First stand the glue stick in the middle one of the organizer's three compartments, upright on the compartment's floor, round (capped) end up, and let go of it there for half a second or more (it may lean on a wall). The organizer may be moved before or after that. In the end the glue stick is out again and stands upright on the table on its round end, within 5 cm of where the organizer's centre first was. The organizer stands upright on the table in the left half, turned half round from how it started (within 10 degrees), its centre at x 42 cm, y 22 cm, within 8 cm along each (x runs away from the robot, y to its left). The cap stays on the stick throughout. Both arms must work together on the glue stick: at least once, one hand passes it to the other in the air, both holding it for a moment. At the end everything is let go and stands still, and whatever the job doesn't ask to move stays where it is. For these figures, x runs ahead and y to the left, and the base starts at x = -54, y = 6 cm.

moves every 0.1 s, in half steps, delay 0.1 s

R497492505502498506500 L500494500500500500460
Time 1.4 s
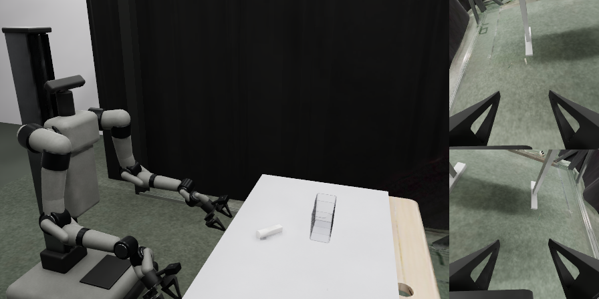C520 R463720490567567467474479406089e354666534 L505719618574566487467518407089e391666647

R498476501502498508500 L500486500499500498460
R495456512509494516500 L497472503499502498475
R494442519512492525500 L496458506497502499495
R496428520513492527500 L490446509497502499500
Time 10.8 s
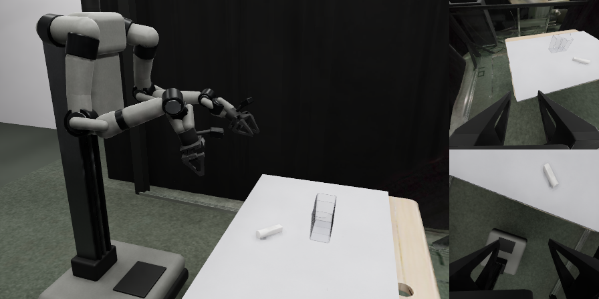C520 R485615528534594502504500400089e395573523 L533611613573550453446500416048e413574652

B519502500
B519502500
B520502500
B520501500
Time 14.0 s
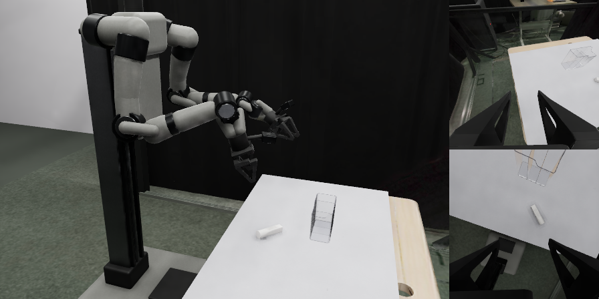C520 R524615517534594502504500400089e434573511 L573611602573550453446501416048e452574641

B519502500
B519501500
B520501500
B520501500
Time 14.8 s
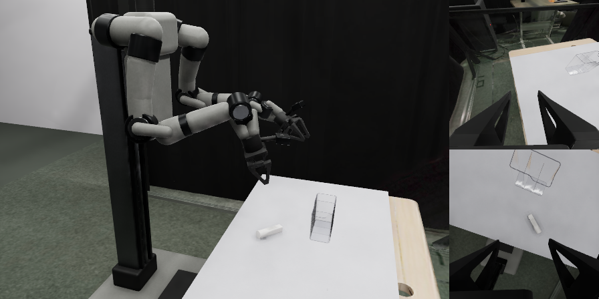C520 R533615514534594502504500400089e443573508 L582611599573550453446501416048e462574638

B519502500
B520501500
B520501500
B520501500
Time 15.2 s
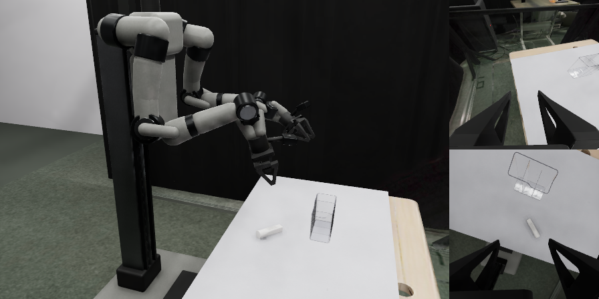C520 R538615512534594502504500400089e448573507 L587611598573550453446501416048e467574637

B520501500
B519502500
B519502500
B519502500
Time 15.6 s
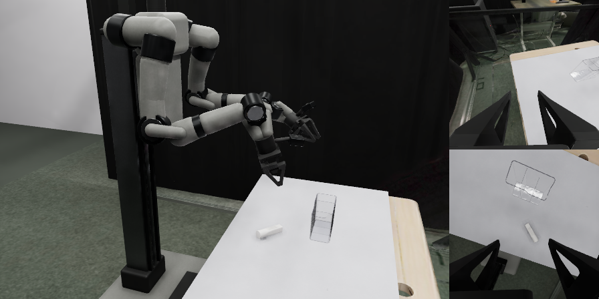C520 R543615511534594502504500400089e453573506 L592611596573550453446501416048e472574635

B519501500
B520501500
B520501500
B520502500
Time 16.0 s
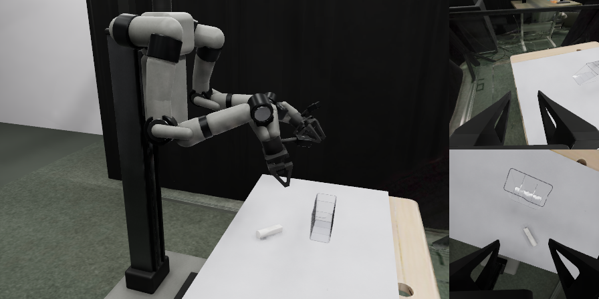C520 R548615509534594502504500400089e458573504 L597611595573550453446501416048e477574634

B519502500
B519502500
B519501500
B519501500
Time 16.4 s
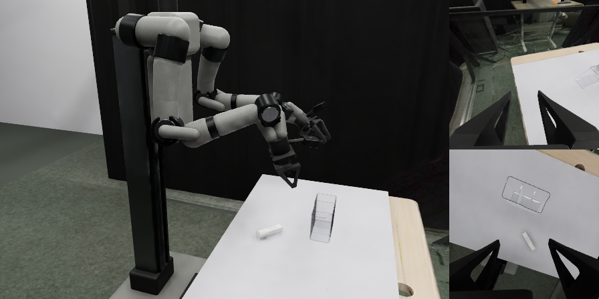C520 R553615508534594502504500400089e463573503 L602611593573550453446501416048e482574632

B520501500
B520501500
B520502500
B520502500
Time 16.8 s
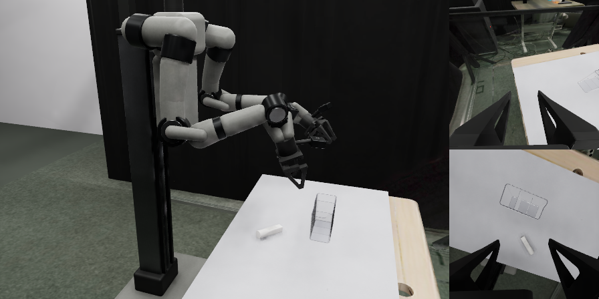C520 R558615506534594502504500400089e468573501 L607611592573550453446501416048e486574631

B519502500
B519502500
B519501500
B519501500
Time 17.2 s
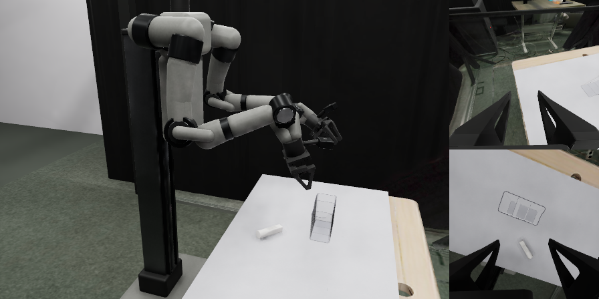C520 R563615505534594502504500400089e473573500 L612611590573550453446501416048e491574630

B520501500
B520501500
B520502500
B519502500
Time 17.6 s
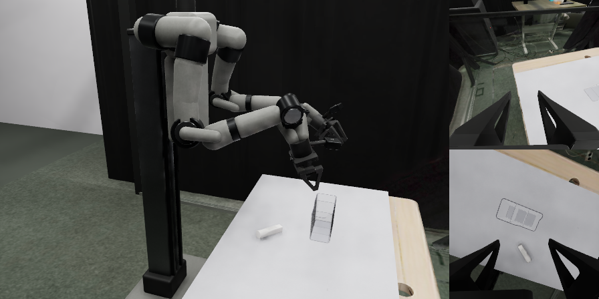C520 R568615504534594502504500400089e478573498 L616611589573550453446501416048e496574628

B514502500
B509501500
hold
hold
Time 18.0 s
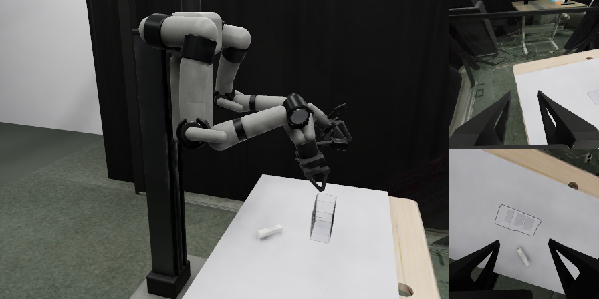C520 R571615503534594502504500400089e481573497 L620611588573550453446501416048e500574627

hold
hold
R506506504501506504460
R509514510501510510460
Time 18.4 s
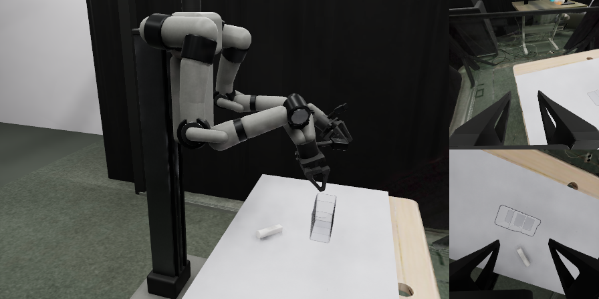C520 R572615503534594501503500400082e482572499 L620611588573549453446501416048e500574627

R516522518504518518460
R520524523505526522473 L500494500
R526520529505528522489 L499494498
R526516529506524519500 L501496497
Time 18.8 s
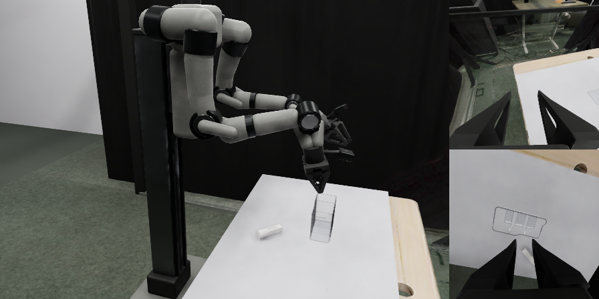C520 R574622505521598498489500401027e490568510 L620611588573550453446501416048e500569626

R518508524506516513500
R517506513503514510500 L499510498
R513512508502514512500 L498510501
R514512512503512510500
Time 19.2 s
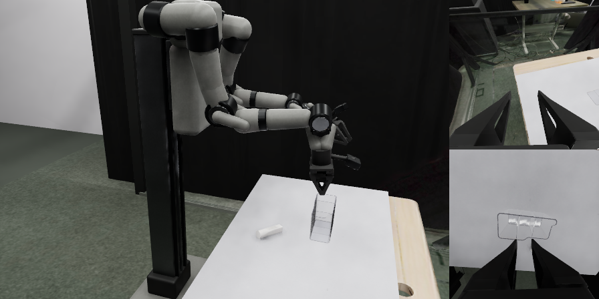C520 R577626509509600499477501403026e501562521 L620611588573550453446501416048e500567626

R516506510502510508500
R513506506502510506500
R511506507502510506500
R509506508502508506500
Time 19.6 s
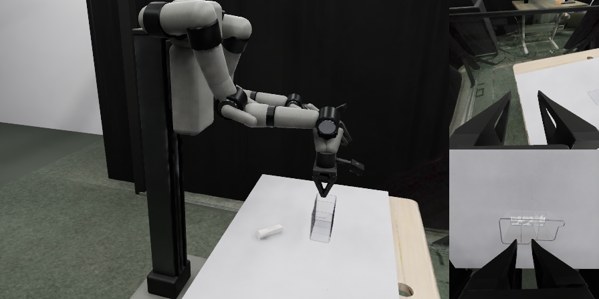C520 R579628511503600500470501405026e508558525 L620611588573550453446501416048e500567626

R511506507500508506500
R509502503499506504500e526474523
R507498502e514486518
R504496507
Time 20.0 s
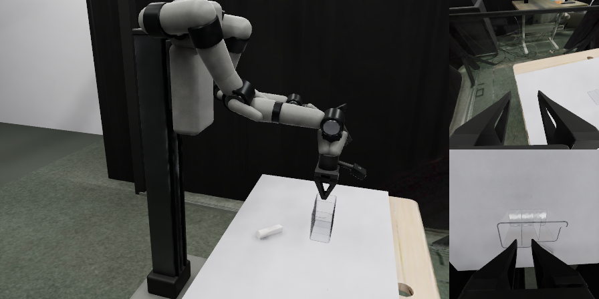C520 R580630512499600499466498406026e512554528 L620611588573550453446501416048e500567626

hold
hold
hold
R501506502
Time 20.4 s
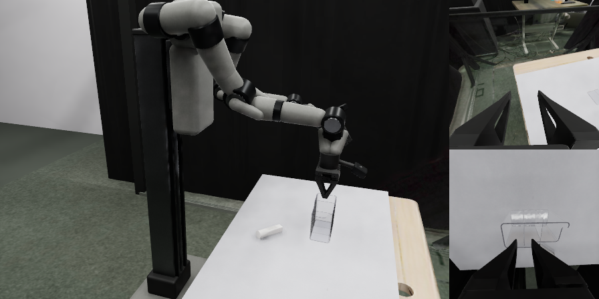C520 R580630512499600499466499406026e513553529 L620611588573550453446501416048e500567625

R502512506
R502520506
R504524505
R504522501
